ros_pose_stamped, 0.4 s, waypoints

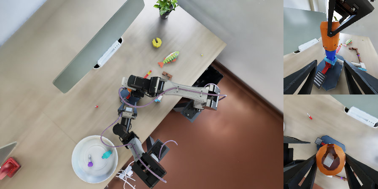R 369 -19 210, 43 25 -87, 50 -87 0, 58. L 329 60 156, 49 -85 -17, -87 -50 0, 62. Camera 240 50 1176, 7 -7 -100, -75 -66 0
right_pose: {position: {x: 0.3694, y: -0.0185, z: 0.2103}, orientation: {x: -0.934, y: -0.249, z: -0.246, w: 0.066}}
right_gripper: {position: 0.0579}
left_pose: {position: {x: 0.3285, y: 0.0597, z: 0.1557}, orientation: {x: 0.664, y: -0.383, z: 0.557, w: 0.320}}
left_gripper: {position: 0.0615}

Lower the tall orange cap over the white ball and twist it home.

right_pose: {position: {x: 0.3698, y: -0.0191, z: 0.1969}, orientation: {x: -0.935, y: -0.249, z: -0.246, w: 0.062}}
right_gripper: {position: 0.0171}
left_pose: {position: {x: 0.3284, y: 0.0597, z: 0.1557}, orientation: {x: 0.664, y: -0.383, z: 0.556, w: 0.321}}
